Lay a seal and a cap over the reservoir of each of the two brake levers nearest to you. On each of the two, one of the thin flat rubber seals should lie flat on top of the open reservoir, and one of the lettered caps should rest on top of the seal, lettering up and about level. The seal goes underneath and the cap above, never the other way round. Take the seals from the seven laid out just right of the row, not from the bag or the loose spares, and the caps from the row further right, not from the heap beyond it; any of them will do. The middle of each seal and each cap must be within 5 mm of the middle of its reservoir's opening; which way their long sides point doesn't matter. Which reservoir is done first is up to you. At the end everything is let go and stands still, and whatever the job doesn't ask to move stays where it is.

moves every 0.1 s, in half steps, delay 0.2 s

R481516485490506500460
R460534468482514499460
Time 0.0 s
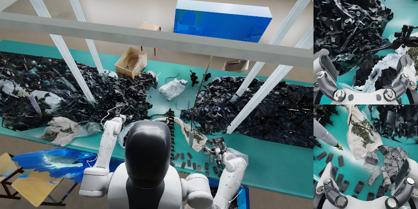C556 R607793357473561574595505530121e582773244 L440788419518560578598500478120e412776298

R451538464480512501460
R449538464480512501460e481490463
R449540464478514500460e485486462
R447540464478512500472
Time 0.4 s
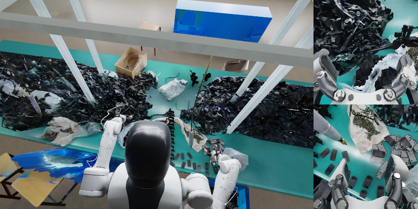C556 R601799351480570569598508520070e577774241 L440788419518560578598500478120e412776298

R448538466480512501488
R444538467478512502500
R446538471480512501500e503486479
R445536473480512501500e513482480
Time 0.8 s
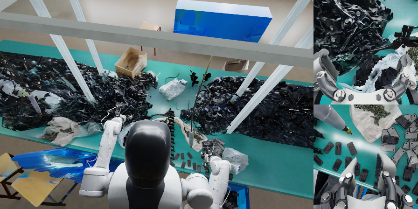C556 R591807344487580558599510508035e574772235 L440788419518560578598500478120e412776298

R444540467476512500500
R445536473480510501500
R443534477482510501500
R441538476480514501500e519498507
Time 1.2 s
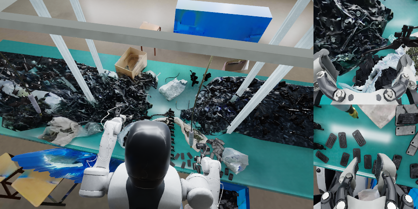C556 R580816338493589545599511495035e574771233 L440788419518560578598500478120e412776298

R442534480480512503500e533496513
R445536477478510500500
R444538481480512499500
R445536485482510501500e515512530
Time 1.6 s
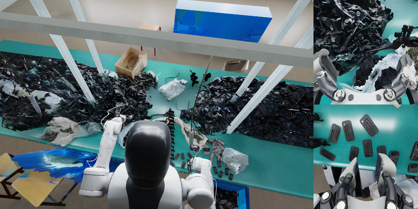C556 R569823333497595531598509482035e576772236 L440788419518560578598500478120e412776298

R464522492488506502500e530500523
R479518494488506500500
R478522492482510501500
R477522496484510501500e584484563
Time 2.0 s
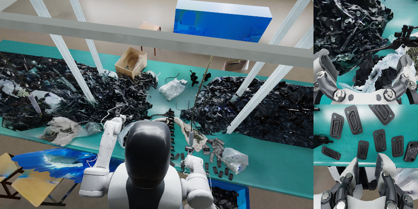C556 R561829330498598520596507474035e580773242 L440788419518560578598500478120e412776298

R489516498487504496500
R491516497486506498500
R496514499486508498500
R502512502487508496500
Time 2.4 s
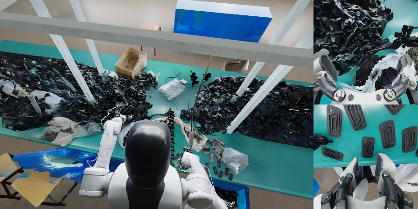C556 R557833329498600509594505465035e592770253 L440788419518560578598500478120e412776298

R498510502487506498500
R500508502492504499500
R502508502
R500510500
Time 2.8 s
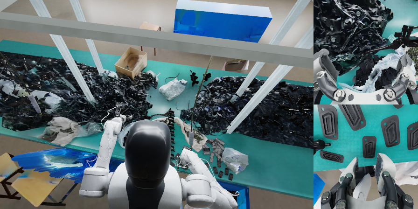C556 R557835329499600501592502461035e598768262 L440788419518560578598500478120e412776298

R498510500
R498506498
R500502500
hold
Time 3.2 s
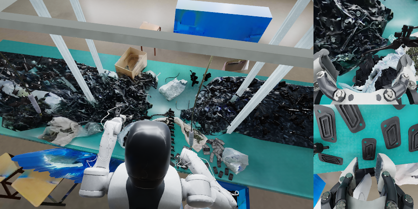C556 R556837329499600500592501460035e598768263 L440788419518560578598500478120e412776298

hold
R502508500
R504514499
R504516497
R502516498
R500512498e505498505
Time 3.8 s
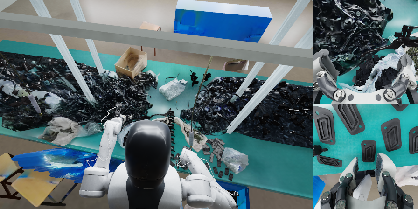C556 R557839329499600501592501460035e597769262 L440788419518560578598500478120e412776298

R500508498e507496507
R504504499500500498482
R504504499500500498482
R504504497498500500489
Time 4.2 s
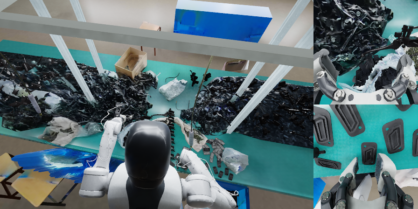C556 R557840329499600501592501460028e598769262 L440788419518560578598500478120e412776298

R504504497498500500492
R504504497500500498492
R504504497500500498492
R504486497
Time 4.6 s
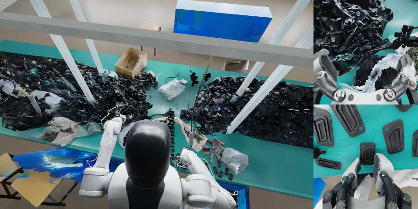C556 R557840330499600500592501460025e598768263 L440788419518560578598500478120e412776298

R504468497
R500474502
R500490502
hold
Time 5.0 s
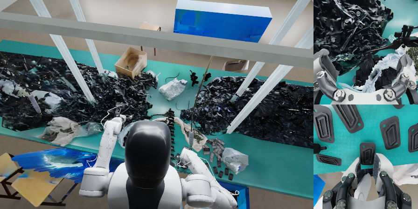C556 R557836329499600500592501460025e599768263 L440788419518560578598500478120e412776298

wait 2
R495490493500484500490
R487480486500468500490
R481476485500460500490
R480476489500460500490
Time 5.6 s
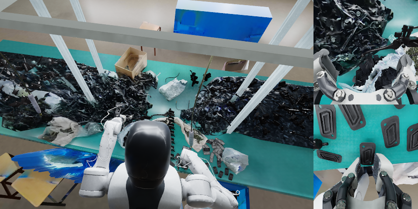C556 R556834328499600500596501471025e601766264 L440788419518560578598500478120e412776298

R479476495500462500490
R478476502500462500490
R477476508502460500490
R478476512502460500490
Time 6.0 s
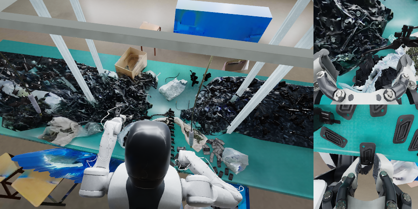C556 R551830326499600499600501499025e606761271 L440788419518560578598500478120e412776298

R478478514500460500490e516472560
R481478518502460498490
R484478523504462497490
R479480522502462500490
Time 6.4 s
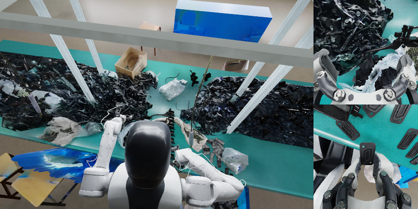C556 R546825328499600499596501528025e609756281 L440788419518560578598500478120e412776298

R482482525502460500490
R482484525500460500490
R480486528500462500490
R481488530502462500490
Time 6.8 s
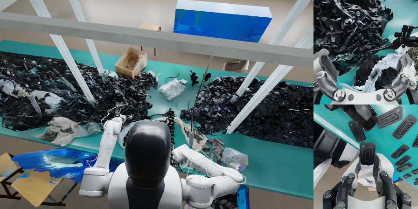C556 R542822331499600499584501555025e609753291 L440788419518560578598500478120e412776298

R481490530502462500490
R480494528500462500490e490484546
R483496529500462500490e487482545
R483498533502462500490
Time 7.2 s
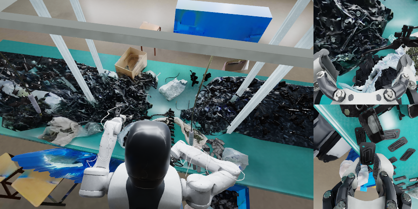C556 R538820336499600499565502576025e607750299 L440788419518560578598500478120e412776298

R483500531502464500490
R482502525502468500490
R489502518500478500490e492476534
R492506514500482500490e496468535
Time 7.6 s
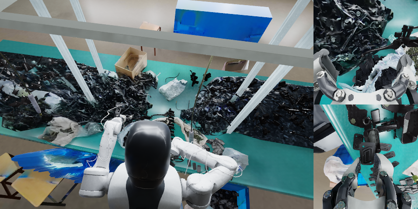C556 R534820342500600499542501591025e604748306 L440788419518560578598500478120e412776298

R499508516502480498490
R496508513500482498490
R496508511500484500490
R495506507502490500490e498474523
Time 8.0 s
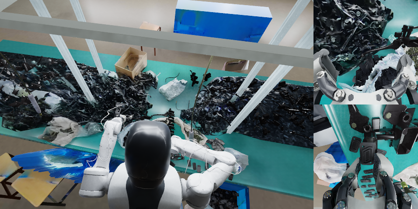C556 R533821344500600499529501596025e603744311 L440788419518560578598500478120e412776298

R499508504e498470523
R503508506
R501510504
R498506502
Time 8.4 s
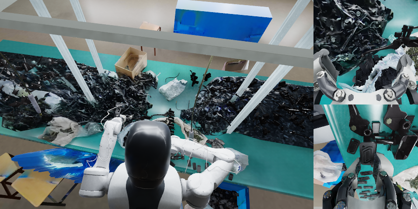C556 R532823345500600500525500597025e602742314 L440788419518560578598500478120e412776298

Re499490508
Re499488506
hold
hold
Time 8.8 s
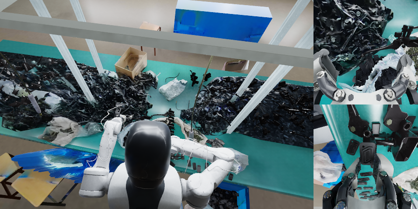C556 R532824345500600500525500597025e602741315 L440788419518560578598500478120e412776298

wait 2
R502500502
R507502505
R507502503500500500514
R504500501500500500509e501488506
R502500500500500500506e501488506
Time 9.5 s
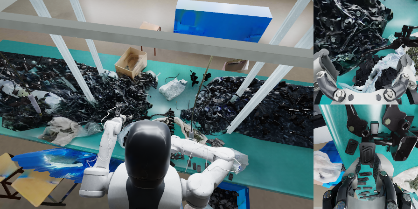C556 R533824345500600500525500597026e602740315 L440788419518560578598500478120e412776298

hold
hold
hold
R498484500
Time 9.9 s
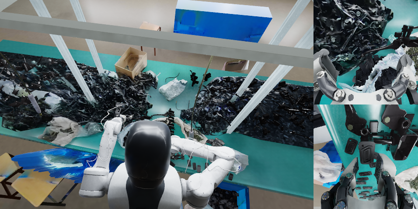C556 R533824345500600500525500597034e602738316 L440788419518560578598500478120e412776298

R498468500
R500474502
R501490504
hold
hold
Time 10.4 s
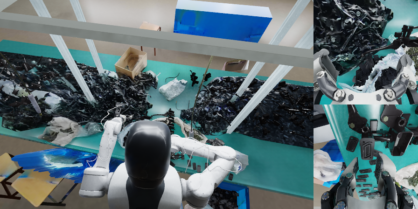C556 R533820345500600500525500597034e603737316 L440788419518560578598500478120e412776298

R531500505500494500527
R560502508500490500527
R575504510500492498517
R570518508500490500500
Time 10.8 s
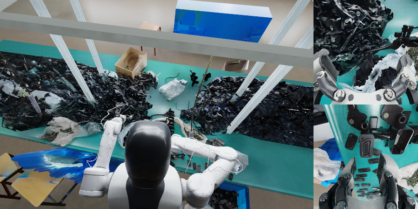C556 R538820346500600500521501598058e605736313 L440788419518560578598500478120e412776298

R566530509500490500500
R562532506500492498500
R539520501
R524524498498494498500
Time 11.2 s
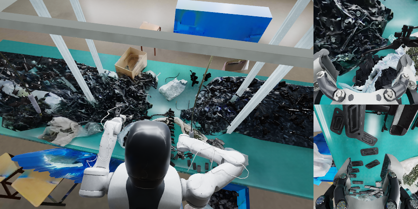C556 R551825348500600500513500599061e611733307 L440788419518560578598500478120e412776298

R518532499498490500500
R518534497498492500500
R513526496500494500500
R510522496500492498500
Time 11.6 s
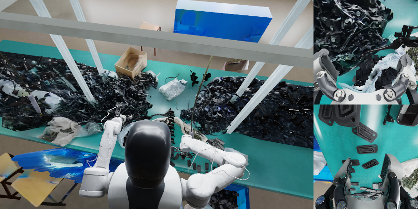C556 R555829349500600500508500600061e612734305 L440788419518560578598500478120e412776298

R508518497498490498500
R506516497498492500500
R506514497500494500500
R505512495
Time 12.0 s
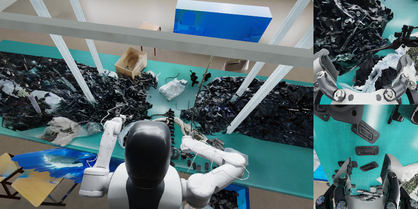C556 R557833349500600500502500600061e611735305 L440788419518560578598500478120e412776298

R503512495
R501514496
R499514496
R499508496
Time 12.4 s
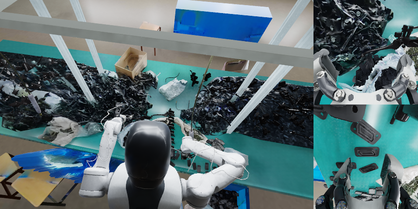C556 R557835349500600500500500600061e611735305 L440788419518560578598500478120e412776298

R502504498
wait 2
R502510500
R504518501500498500500
R502520500
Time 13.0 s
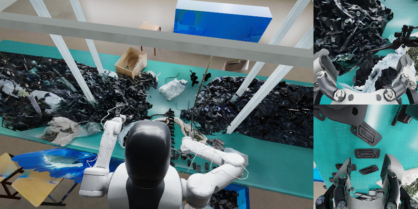C556 R557836349500600500500500600061e611736305 L440788419518560578598500478120e412776298

R501518496
R499514496
R500510498
R500506498498500500484
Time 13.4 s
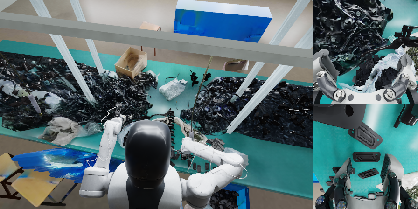C556 R558840349500600500499500600061e610737306 L440788419518560578598500478120e412776298

R500502498500500500484
R500502500500500500489
R502502500500500500494
R502502498500500500494
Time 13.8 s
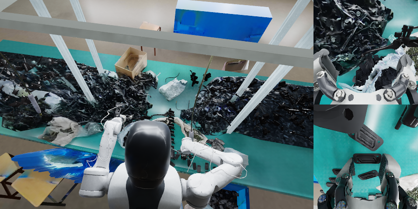C556 R557840349500600500499500600051e610737306 L440788419518560578598500478120e412776298

R502502498500500498494
R502484498500500498504
R502468498
R500474502
R499490504
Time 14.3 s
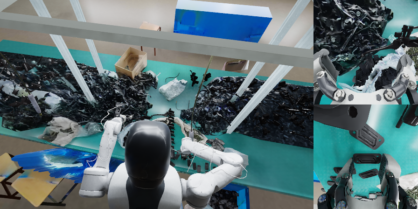C556 R558837348501600499499501600051e610737306 L440788419518560578598500478120e412776298

hold
hold
R484460501500506500500
R466424502500512500500
R443420520502512502500
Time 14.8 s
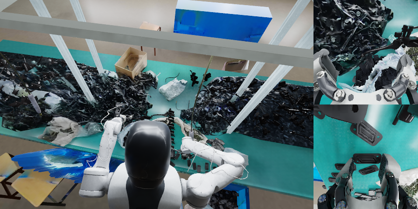C556 R557835348501600499501501600051e611735306 L440788419518560578598500478120e412776298

R429432526502512502500
R427458535502510502500
R436482541502508502500
R450494539502508500500
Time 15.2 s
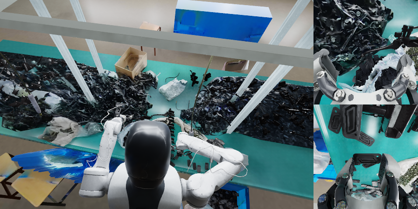C556 R544821352500600499511501599051e607734312 L440788419518560578598500478120e412776298

R471496523
R479498520500506500500
R480502524500508500500e476488528
R478502526500508500500e477484530
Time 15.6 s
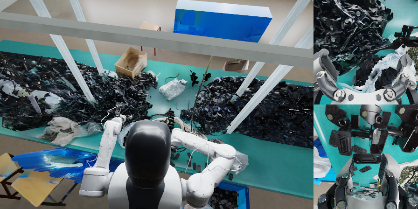C556 R537820357500600499515501599051e601735318 L440788419518560578598500478120e412776298

R487502520
R490506514500506500500
R491510510500508500500
R493510507500508500500
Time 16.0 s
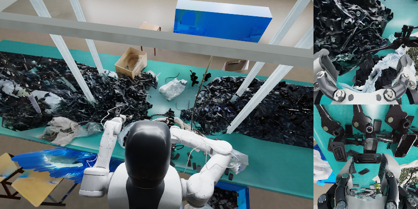C556 R533820362500600499521501598051e597734323 L440788419518560578598500478120e412776298

R493508505500506500500e490486514
R494506503e492480514
R501506506
R503510504
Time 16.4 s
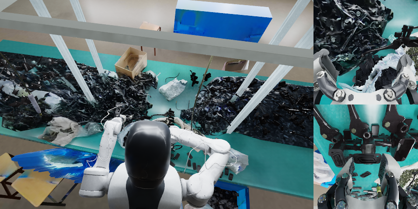C556 R532822362500600499525501597051e595733325 L440788419518560578598500478120e412776298

R502510502
R500506500
hold
hold
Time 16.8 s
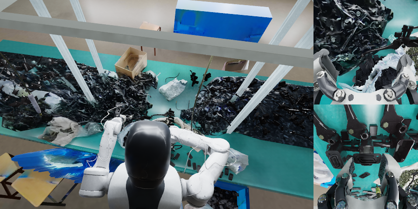C556 R532823363500600499525501597051e595732326 L440788419518560578598500478120e412776298

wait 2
R500502498500500500514
R500502498500500500511
R500500500500500500507
hold
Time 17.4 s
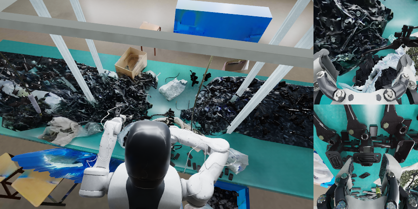C556 R532824363500600499525501597061e594732326 L440788419518560578598500478120e412776298

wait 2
R500484500
R500468500
R500474502
R501490504
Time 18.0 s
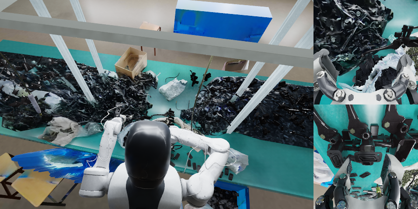C556 R532821363501600499525501597062e595732326 L440788419518560578598500478120e412776298

hold
hold
R516498475500514500472
R532500450500526500472
